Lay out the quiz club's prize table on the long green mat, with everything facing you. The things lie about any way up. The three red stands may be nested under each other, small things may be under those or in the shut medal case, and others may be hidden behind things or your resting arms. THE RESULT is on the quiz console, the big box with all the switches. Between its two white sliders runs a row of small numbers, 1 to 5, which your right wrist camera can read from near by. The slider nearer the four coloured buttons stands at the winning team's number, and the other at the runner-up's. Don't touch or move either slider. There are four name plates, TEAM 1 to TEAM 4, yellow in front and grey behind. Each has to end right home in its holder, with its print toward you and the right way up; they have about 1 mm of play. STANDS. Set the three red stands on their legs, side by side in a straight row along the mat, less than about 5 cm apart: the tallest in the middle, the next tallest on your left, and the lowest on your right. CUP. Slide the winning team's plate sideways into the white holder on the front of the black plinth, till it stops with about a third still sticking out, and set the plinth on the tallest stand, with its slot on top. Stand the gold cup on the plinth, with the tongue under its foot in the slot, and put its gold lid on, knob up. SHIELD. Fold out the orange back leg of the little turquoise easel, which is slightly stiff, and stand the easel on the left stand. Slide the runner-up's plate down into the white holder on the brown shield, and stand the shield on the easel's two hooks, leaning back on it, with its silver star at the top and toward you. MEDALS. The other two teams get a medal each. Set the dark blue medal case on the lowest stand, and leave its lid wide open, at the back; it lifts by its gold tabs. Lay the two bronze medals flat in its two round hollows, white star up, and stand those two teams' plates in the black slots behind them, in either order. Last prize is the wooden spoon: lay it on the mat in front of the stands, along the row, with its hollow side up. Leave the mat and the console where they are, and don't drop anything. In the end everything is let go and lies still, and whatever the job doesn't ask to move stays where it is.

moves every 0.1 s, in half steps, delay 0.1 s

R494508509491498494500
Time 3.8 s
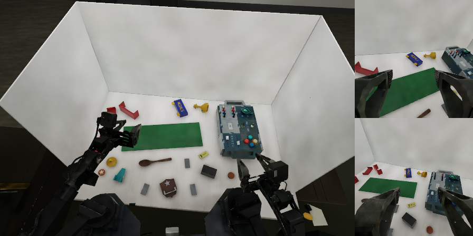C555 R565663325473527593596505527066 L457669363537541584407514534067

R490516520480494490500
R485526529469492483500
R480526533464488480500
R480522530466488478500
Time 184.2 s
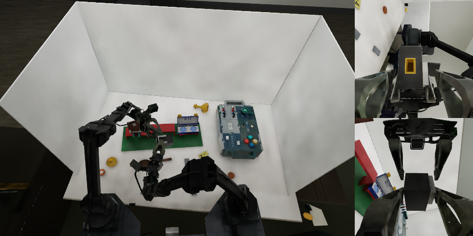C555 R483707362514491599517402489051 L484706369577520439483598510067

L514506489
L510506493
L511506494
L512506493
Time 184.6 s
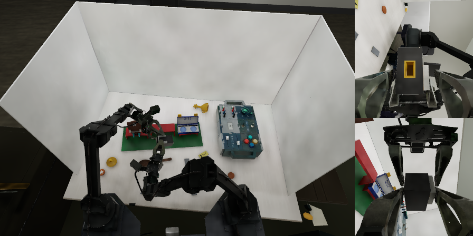C555 R484707362514491599517402489051 L486707367577520439483598510067

L513508490
L510506493
L505504496
hold
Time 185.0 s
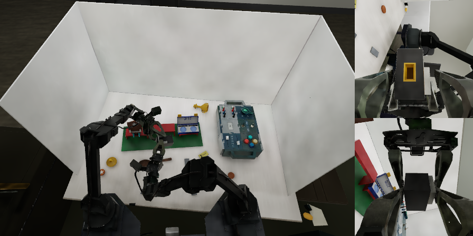C555 R484707362514491599517402489051 L487707365577520439483598510067

hold
hold
hold
L500500503500500500460
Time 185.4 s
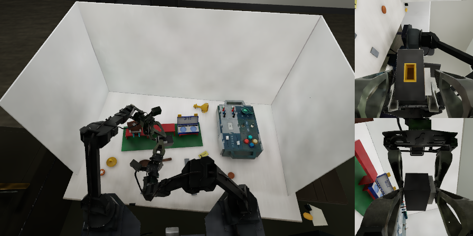C555 R484707362514491599517402489051 L488708365577520439483598510067

L500500500500500500460
L500500503500500500460
L501500502499500498460
L500500500499500498460
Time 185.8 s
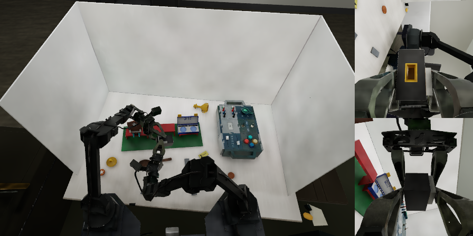C555 R484707362514491599517402489051 L488708365577520439483598511051

L501498502499500498460
L500500500
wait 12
R500500500500500500515
R500500503500500500515
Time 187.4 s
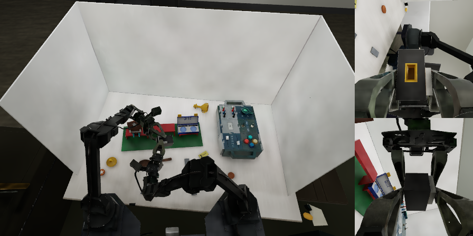C555 R484707362514491599517402489051 L488708365577520439483598510051

R501500502500500500512
L500504503
L500504500
L500504500
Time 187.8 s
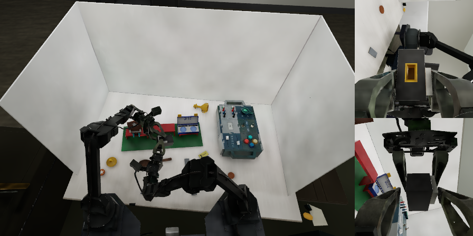C555 R483707362514491599518402489064 L488707365577518439484598510051

hold
R501500494
R499502488
R499502476
